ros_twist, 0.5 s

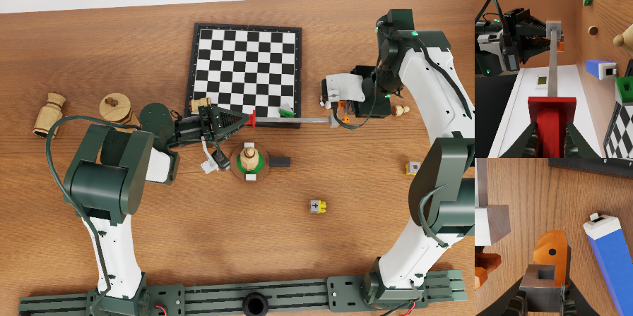R 381 -229 122, 9 21 -97, 100 -1 9, 24. L 359 7 128, 17 -99 0, 10 2 -99, 20. Camera 8 26 895, 33 0 -94, -5 -100 -1

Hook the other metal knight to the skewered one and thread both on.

right_twist: {linear: {x: -0.007, y: 0.000, z: -0.001}, angular: {x: 0.00, y: 0.00, z: 0.00}}
right_gripper: {position: 0.000}
left_twist: {linear: {x: -0.001, y: 0.000, z: 0.003}, angular: {x: 0.00, y: -0.01, z: 0.00}}
left_gripper: {position: 0.000}
